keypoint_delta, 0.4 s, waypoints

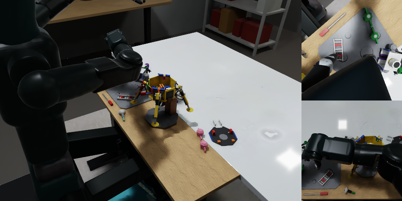R -139 605 1089, -12 99 11, 15 -9 98, 53, tips -26 42 215, -20 110 209, -28 67 143, -46 80 131, -69 90 130. L -34 265 1037, 37 76 -53, 92 -38 11, 2, tips 10 83 215, 3 108 212, 16 74 153, 34 84 140, 58 94 142. Camera 747, 0 58 81, 100 1 0

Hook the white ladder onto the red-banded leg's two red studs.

R507602471493494473497507488t500500500i500499500m500500500 L500500500496502500504498501t500500500i500500500
